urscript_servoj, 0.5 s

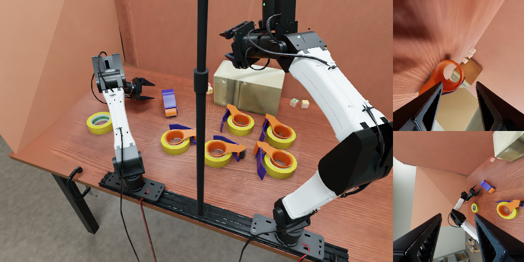R joints 41 74 91 -35 -18 74, 266 38 450, 51 81 -31, 0 -35 -94, 56. L joints 39 141 105 -41 65 -51, 480 438 79, 65 -65 -40, 65 19 74, 58. Camera -396 -123 733, 70 26 -67, 35 -94 0
servoj([0.7163, 1.2986, 1.5878, -0.6178, -0.3063, 1.2875]) # right
rq_move(113) # right
servoj([0.6791, 2.4574, 1.8364, -0.7070, 1.1428, -0.8953]) # left
rq_move(108) # left

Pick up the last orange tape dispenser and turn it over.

rq_move(111) # right
servoj([0.6750, 2.4772, 1.8413, -0.6946, 1.1989, -0.9156]) # left
rq_move(107) # left
